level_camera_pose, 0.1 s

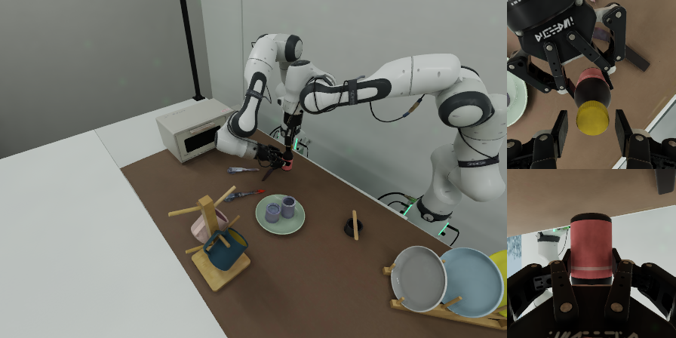R 159 680 827, 91 41 8, -9 -1 100, 50. L 162 595 826, 1 100 -1, 33 1 95, 49. Camera 787, 0 66 75, 100 0 0
R540670457591541508491499600050 L540649456501600499533501595049

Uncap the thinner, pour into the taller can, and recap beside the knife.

R540670457591541509491499600010 L540650457500600501533499595050
